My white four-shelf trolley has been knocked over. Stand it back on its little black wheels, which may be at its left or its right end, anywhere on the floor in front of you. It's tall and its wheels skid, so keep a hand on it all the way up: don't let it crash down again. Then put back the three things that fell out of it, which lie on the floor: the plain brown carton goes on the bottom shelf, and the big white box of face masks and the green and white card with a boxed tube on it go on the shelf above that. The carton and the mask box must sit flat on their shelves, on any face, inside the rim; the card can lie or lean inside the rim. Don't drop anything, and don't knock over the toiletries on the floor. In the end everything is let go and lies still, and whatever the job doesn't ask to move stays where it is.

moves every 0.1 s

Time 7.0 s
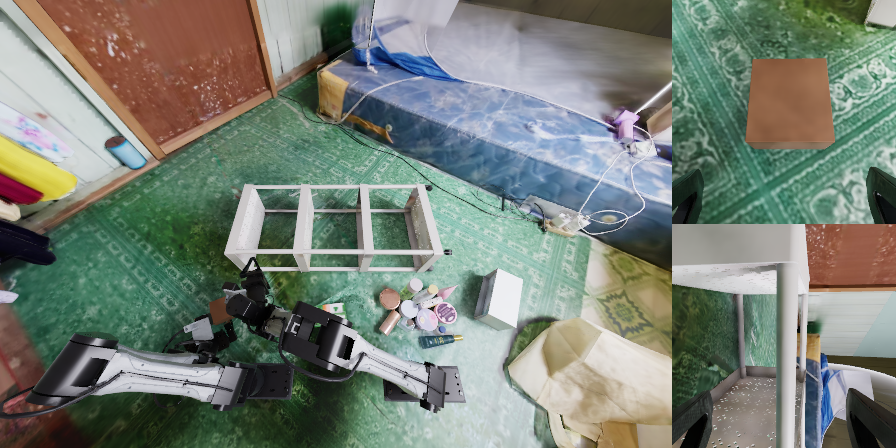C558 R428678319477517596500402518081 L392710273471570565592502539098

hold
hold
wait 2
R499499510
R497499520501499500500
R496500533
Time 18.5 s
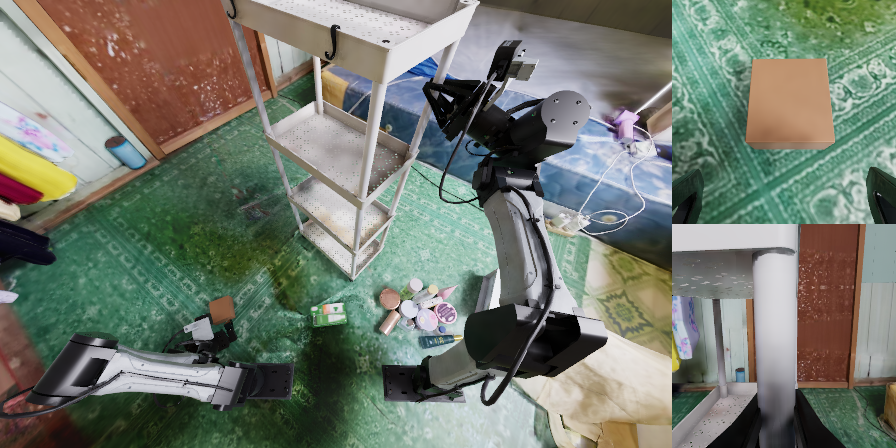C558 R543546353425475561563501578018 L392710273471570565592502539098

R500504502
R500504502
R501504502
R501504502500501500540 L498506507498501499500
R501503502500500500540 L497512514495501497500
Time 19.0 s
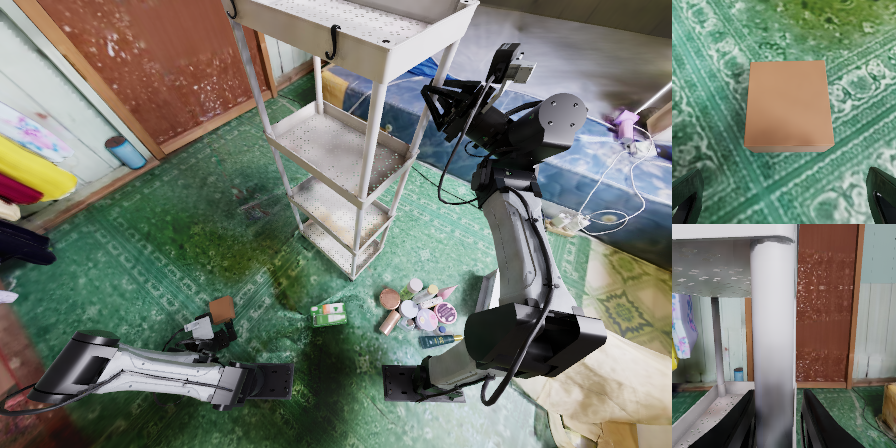C558 R543548354425475561563500577042 L391710275472570565593503537098

R500500501500500500540 L494521521491501495500
R499494498500500500516 L493528523489498494500
R499493498500500501508 L491529519491496496500
R500493498 L491528513494494496500
R508495491 L492525507496493497500
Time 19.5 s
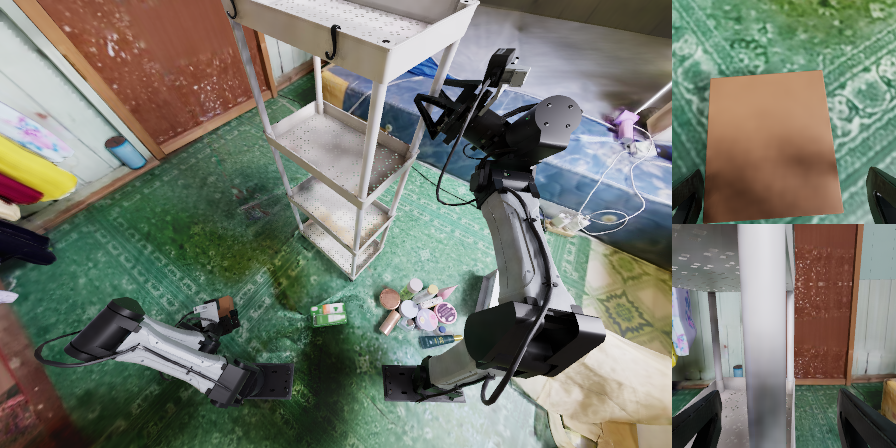C558 R543549354425476562563500577071 L390720285478577560595502533098

R516498484 L491521508498494498500
R524505478 L493514505498495499500
R530509473497499501500 L495507501498496499500
R530509467496500500500 L496503498499496500460
R528510464495500500500 L497502498499497500460
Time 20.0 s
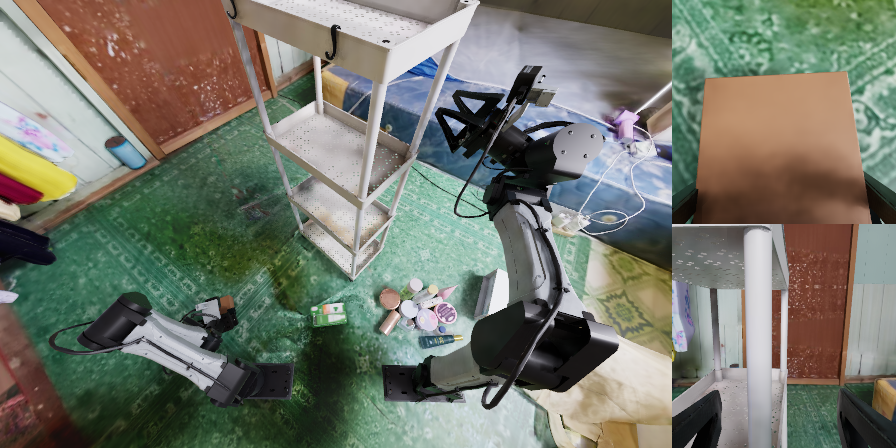C558 R554553348426475562565498576071 L388724287477578559594501535075

R525510465496500500500 L498502498499498499460
R523514467495502500500 L498502498499498499460
R524521470493503501500 L498502498499498500460
R525522469494505500500 L498502498499498500460
R517514476495503501500 L499502498
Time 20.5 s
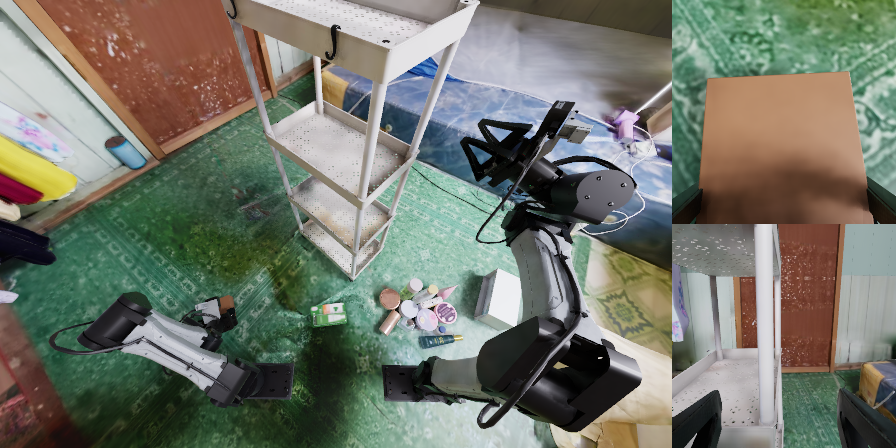C558 R566561338429478567569500572071 L388724287477578559593501536073

R515516477495504500500 L499502498
R516521476495506500500 L499502498
R521526473495508499500 L499502499
R515518478498507499500 L499502499
R513519479499507498500 L500501499
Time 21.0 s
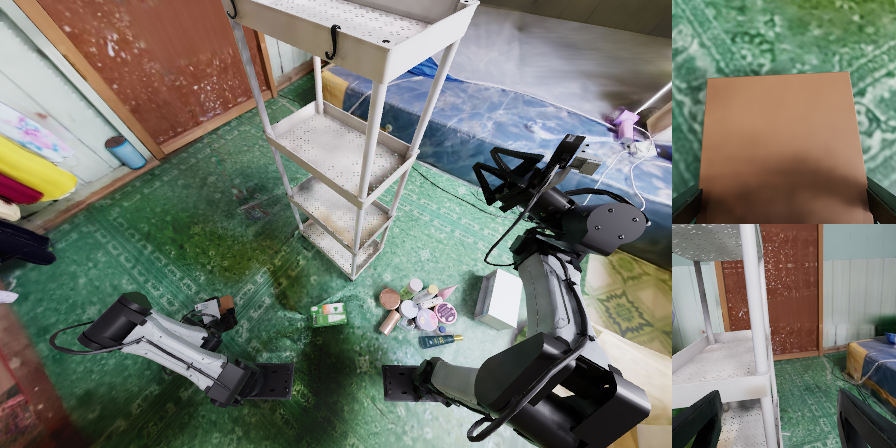C558 R574570331435483574574507567071 L388724287477577559593501536073

R514524479498508497500
R519529477497510497500
R513521481499508497500
R512523482499508497500 L500495499
R514527481498509497500 L500490498
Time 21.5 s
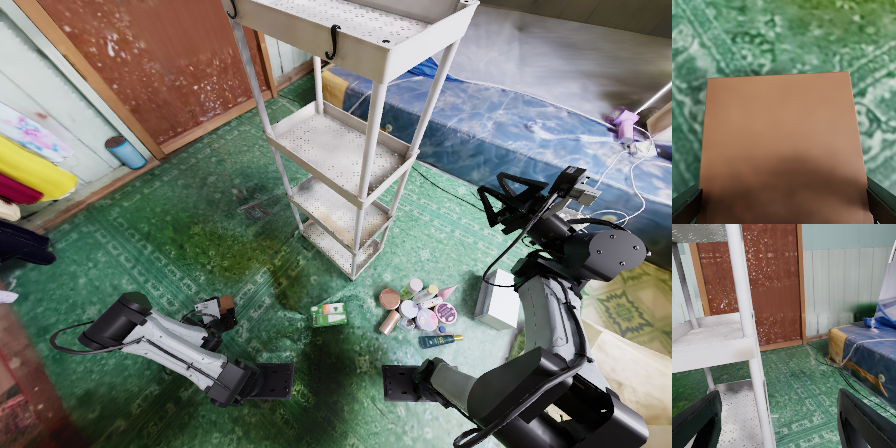C558 R581582324444488582582510557071 L388724287476578559593501536073

R518532479497511497500 L500484499
R513523482499508496500 L498482500
R511524483499508496500 L498477502
R513528481498509496500 L500472505503502502490
R516534479497510497500 L500467508505503502490
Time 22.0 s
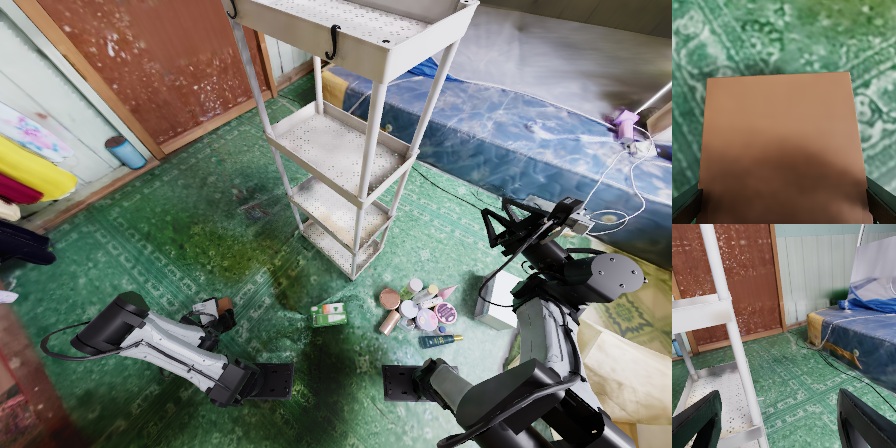C558 R588594318455493589588513545071 L388721285476581553592501540073

R512525483499508496500 L499470510506504503490
R511526484499508496500 L504470513506506502490
R512529482498509496500 L510469516506508501490
R515534479497511497500 L513465519507509502490
R511525484498508496500 L510469517508508502490
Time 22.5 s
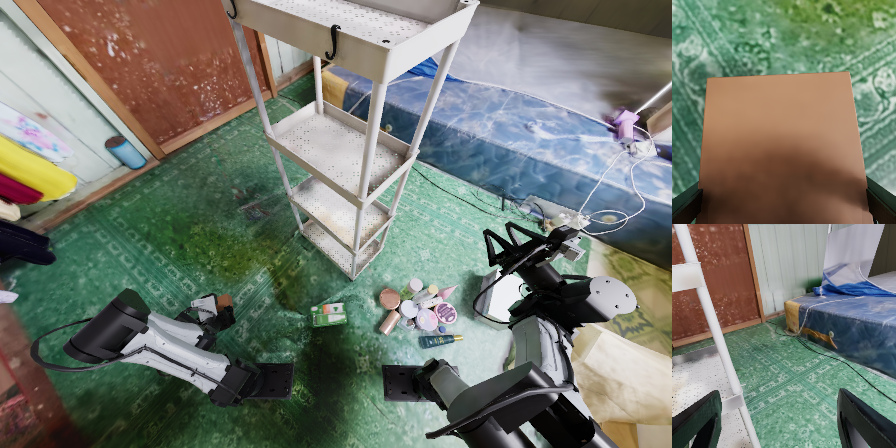C558 R595607312467498594593514533071 L390714286478581554593501536073

R512525484498508496500 L516471522509511501490
R513528482498509495500 L525472527509514499490
R516535479497511496500 L533469533511517498490
R511527484498509496500 L526471528511514499490
R511526484498509496500 L527474528511514498490
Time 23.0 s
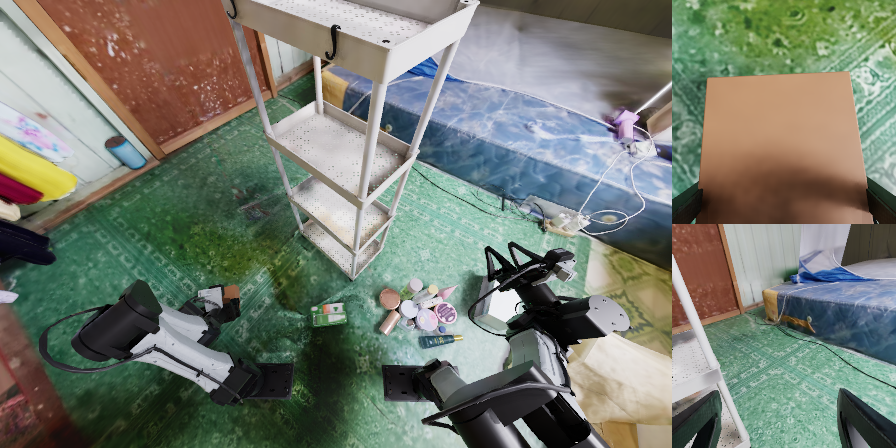C558 R601618306477503597597514522071 L398709294486579560597499524073

R514530483497510497500 L532477529510516497490
R517536480496512498500 L539476533511518497490
R513529485497509497500 L531477528511515497490
R514532485496509498528 L531477528511515497490
R516536483495511499528 L532477530511516497490
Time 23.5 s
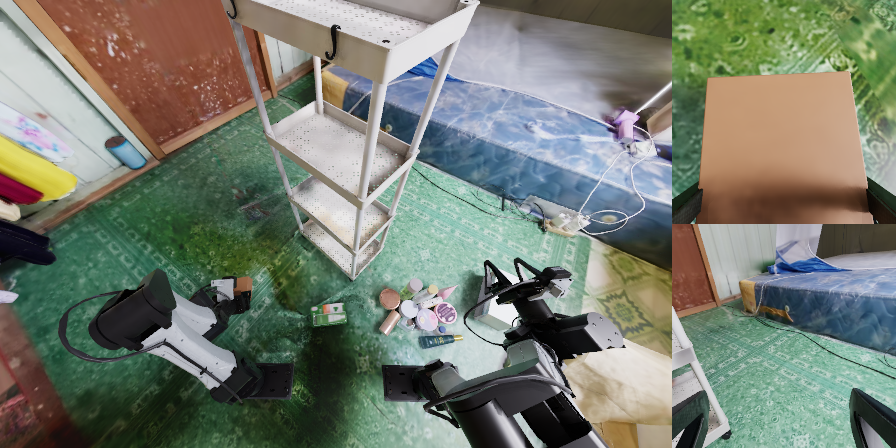C558 R607629300490507599599512509092 L409707302499577564599494508073

R519542480494512500513 L537475536512518497490
R514534484495510499500 L528475532512515497490
R513533483495509499500 L527474534513515497490
R514535481495510499500 L529474536513516497490
R516541479494512500500 L536474539514518497490
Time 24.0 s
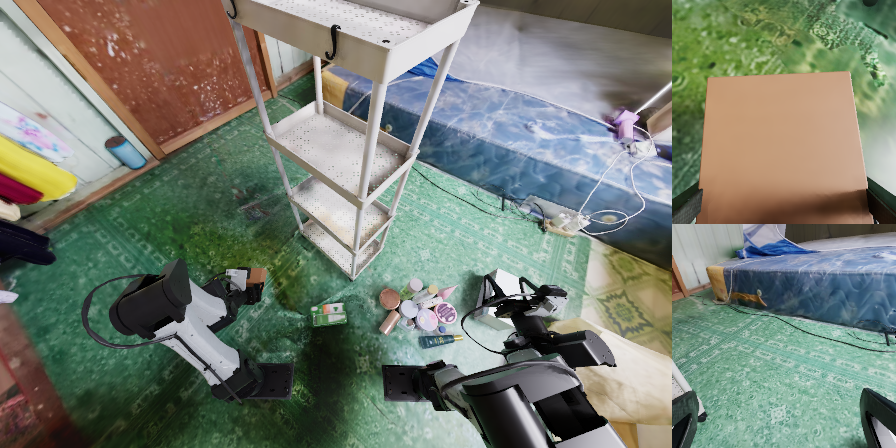C558 R614642293504514599599512494098 L421704311512574566599491491073

R511533483495509499500 L530476532512515497490
R512531483494509498500 L531478530512515496490
R514533481494509498500 L533479531511515496490
R515539478493511499500 L539479535512518495490
R510532482494509499500 L533481527510515495490
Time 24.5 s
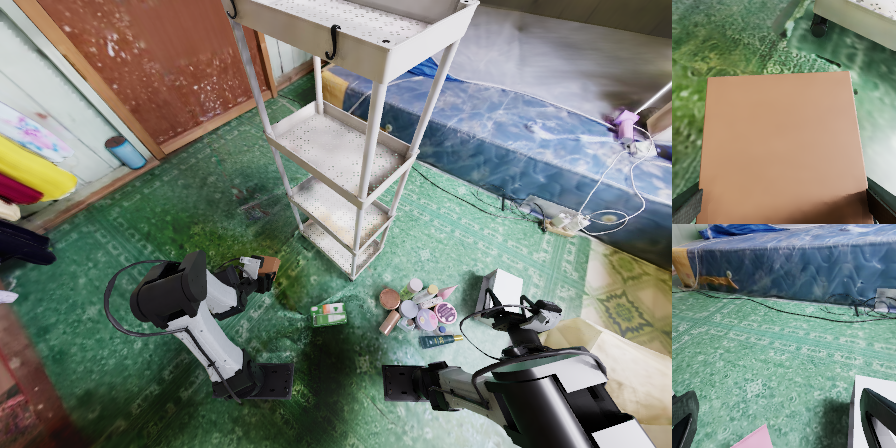C558 R620655286517522596597512481098 L433701322525568569596490475073

R510530482494509498500 L533482526510515495490
R512532480493509498500 L536482527510515495490
R514539477492510500500 L542481532511517495490
R510530482494508499500 L534481525510515495490
R511529482494508499500 L534481525510515495490
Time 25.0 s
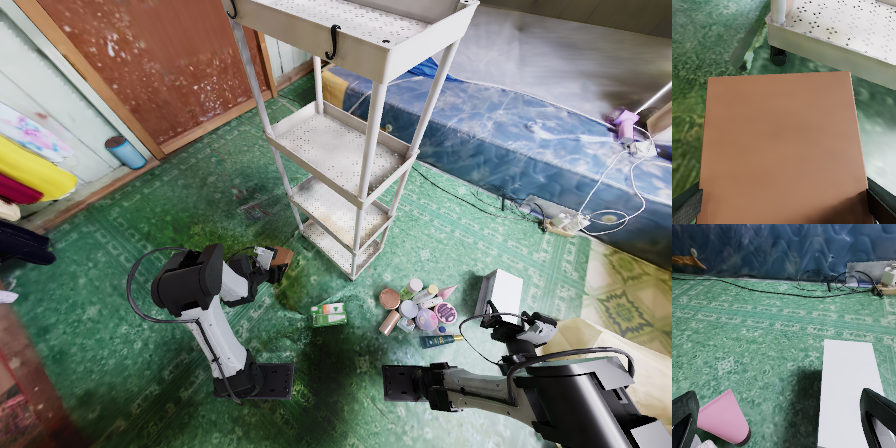C558 R626667279528529591595508469098 L444700330536564568592490461073

R512531481493509499500 L536481526511515495490
R514538477492510500500 L543480530511517495490
R511529482494508499500 L536481523510515495490
R513528483494508499500 L535481522510515495490
R516529484493508499500 L537482523510515495490
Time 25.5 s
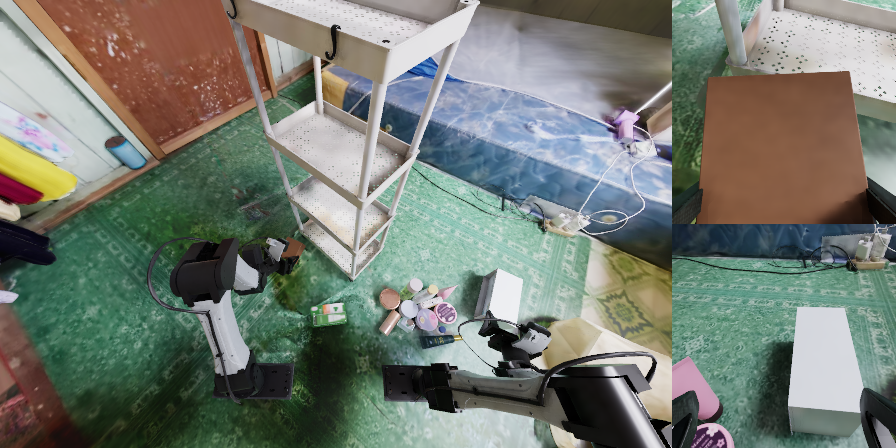C558 R631680272537537585591505458098 L455699339546559567586491449073

R519535481492509500500 L543481527511517495490
R516526485494507499500 L536480521510515495490
R515523489495506498500 L536481521509514495490
R513521493496505498500 L535483520509514495490
R511522494497505500500 L537484521509514495490
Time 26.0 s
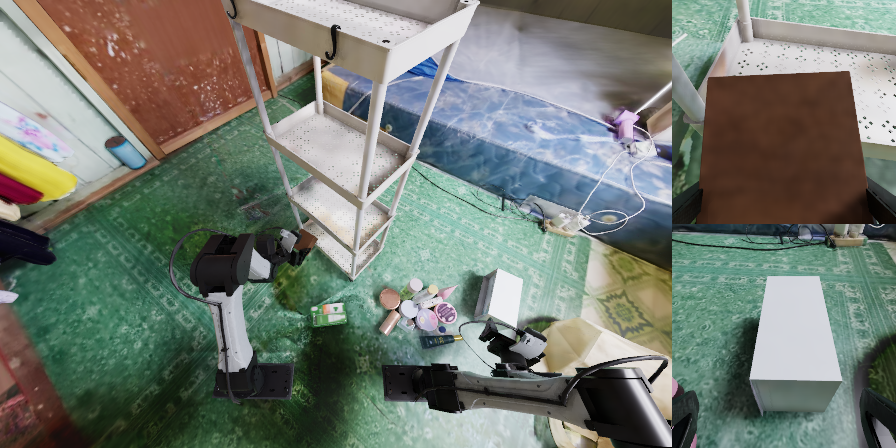C558 R637691268545543579587500451098 L467699348555553564578493438073

R509519496497504501500 L534484516508514495490
R507513497498503501500 L526484512507512496490
R506510501 L518483507506510496490
R505510505 L513484503505508497490
R504511506 L511485501505507497490
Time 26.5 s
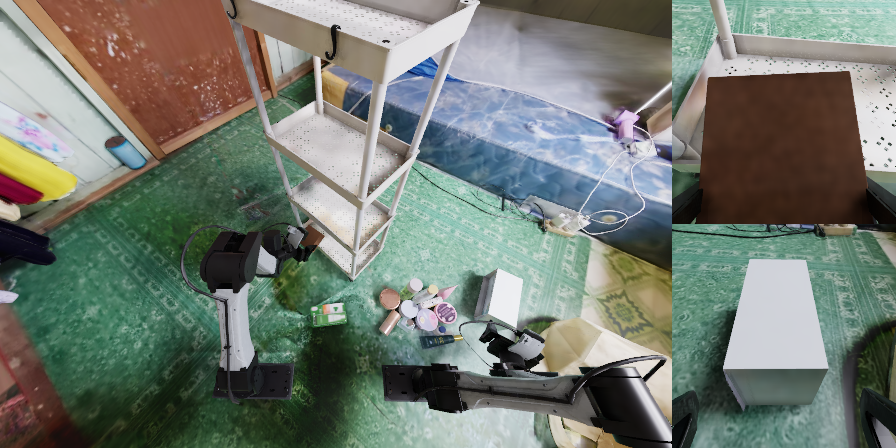C558 R641697267548545576585498447098 L473698352560551562575493434073

R502510508 L510485502505507497490
R501508507 L510485501505507497490
R501507507 L510484502505507497490
R501507507 L509485502505506498490
R501507507 L507486503505505498490
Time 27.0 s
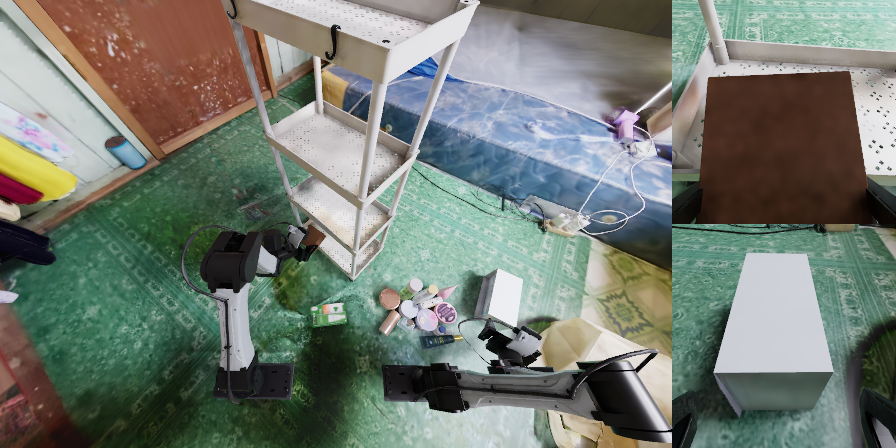C558 R642699269548545575585498447098 L474698351563549561572492431073

R499505505 L504489502504503499490
R498503504 L502490503503502500490
R498501503 L500492503
R498501503 L499492504
R498501503 L499493503
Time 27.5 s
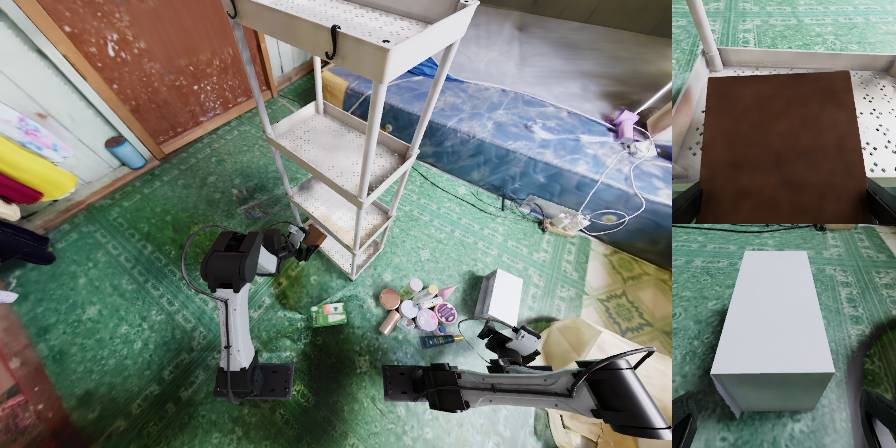C558 R642700270548545575585498447098 L476696351565547559570493429073

R498501503 L499494503
R498501503 L499496502
R498500502
hold
hold
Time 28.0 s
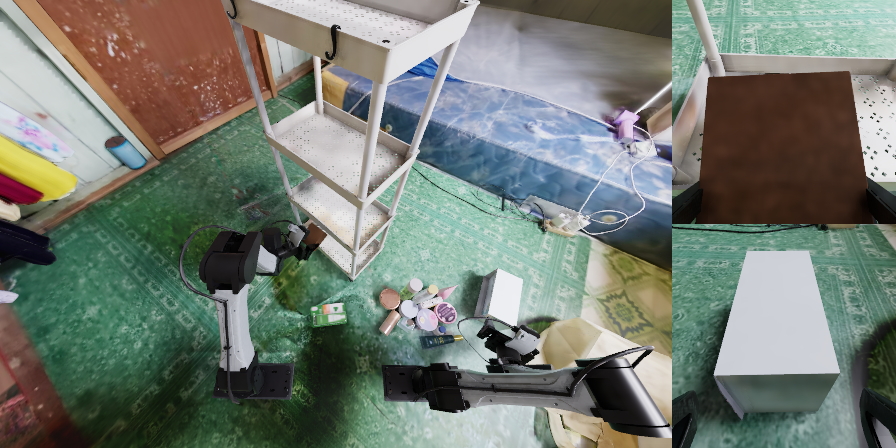C558 R642701270547545576585500447098 L476695352565547560570494429073

hold
hold
L508502505501502500490
L516504510502504500490
L527508516504507499490
L534519515502509499490
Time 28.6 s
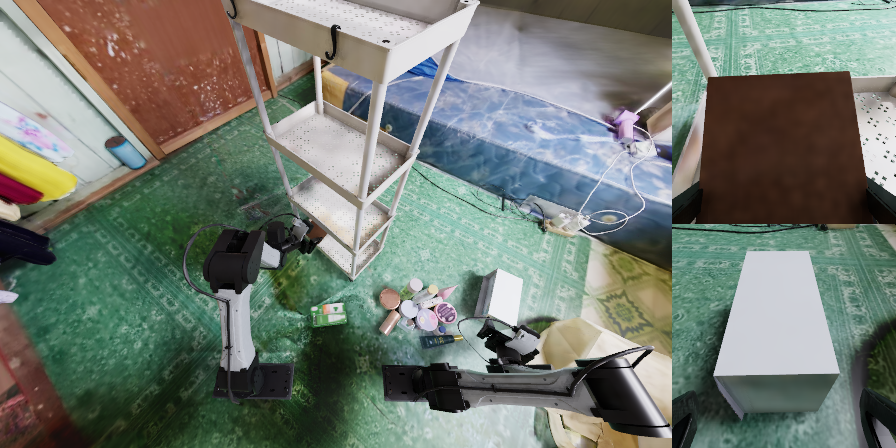C558 R642701270547545576585500447098 L480691357567542561568499426073

L536534511499511500490
L536541507497511502490
L525536502497509502490
L523534502497508503490
L521534503497508504490
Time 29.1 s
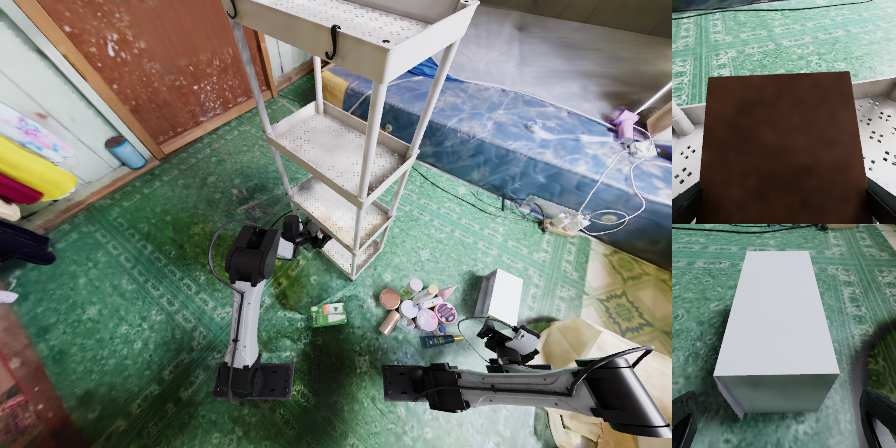C558 R642701270547545576585500447098 L493696364574542553558501418073

L518534502497506505490
L517535499496506506490
L513535498495504507490
L510533499495503506490
L506533498495501507490
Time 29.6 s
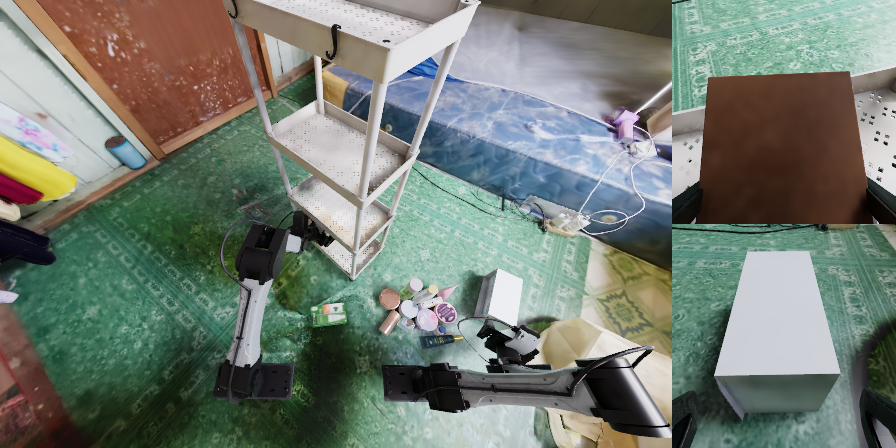C558 R642700270547545576585500447098 L500701367575548546551502414073

L504532498495501507490
L504532497495500508490
L503529497496500506490
L503529496496500506490
L502531496494500507490
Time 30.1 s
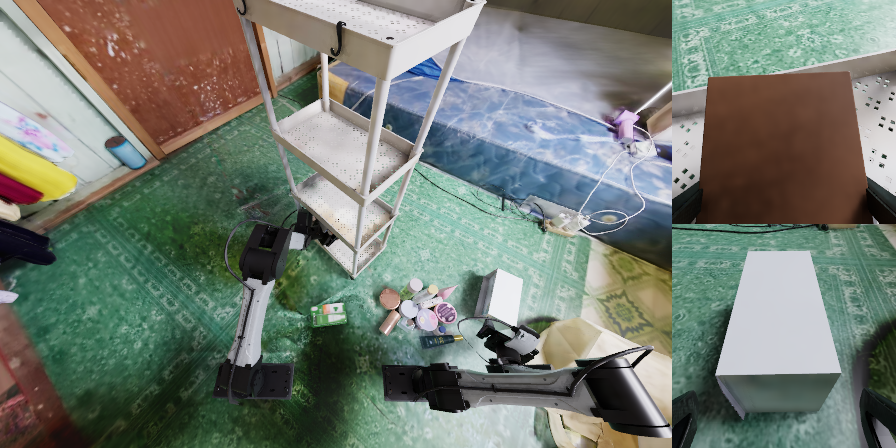C558 R642701270547545576585500447098 L501704368571555543550503414073

L502532496494500508490
L501529495496500506490
L501526494497500504490
L499526493497500502525
L499525493496499502525
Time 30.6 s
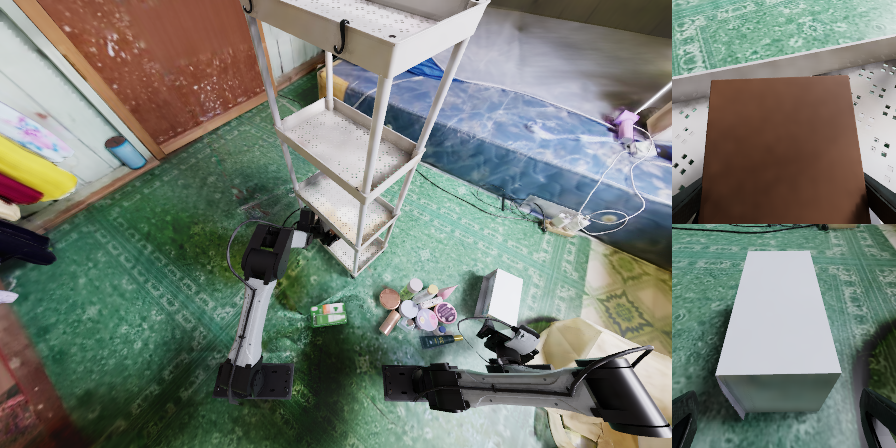C558 R642701270547545576585500447098 L502706369569559543550504414086

L499525493496500502521
L499526492496499502500
L498526491495499502500
L498522491496499502500
L497514494497499501500
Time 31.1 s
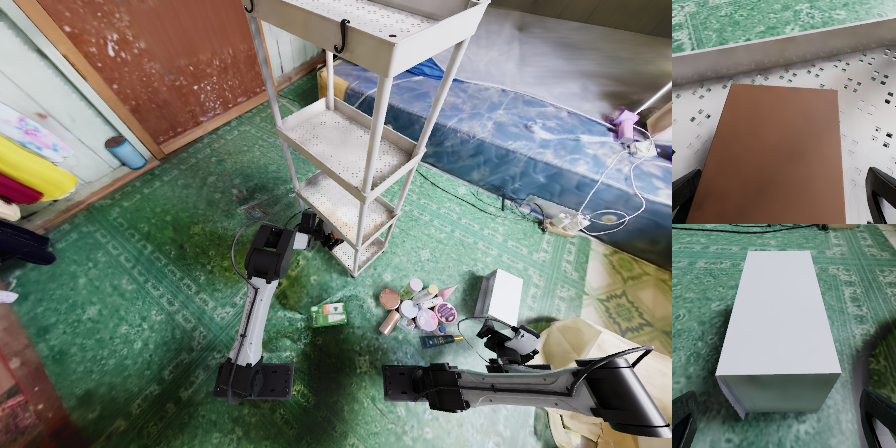C558 R642701270547545576585500447098 L502711368568560541550502413097

L498506497
L498503498
L498502498
L499502498
L499503498
L499503498
L499503498
L499503498
L499503497
L499502498
L499501498
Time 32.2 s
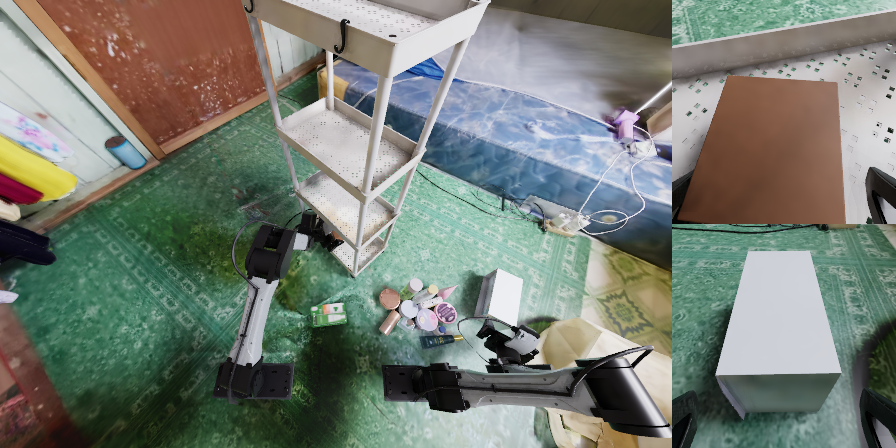C558 R642701270547545576585500447098 L502712367568561541550502414097

L499500500
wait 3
L495495497502500497500
L491491495504500494500
L488486490504501491500
L482483488504501491500
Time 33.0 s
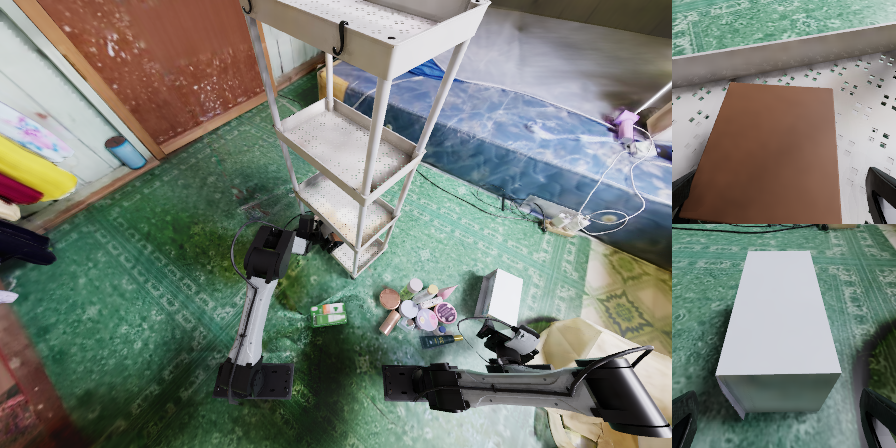C558 R642701270547545576585500447098 L501710365572554543550502414097

L479480488505501490500
L479476491506501490500
L480472493507501489500
L481469494508501488500
L478463489509502487500
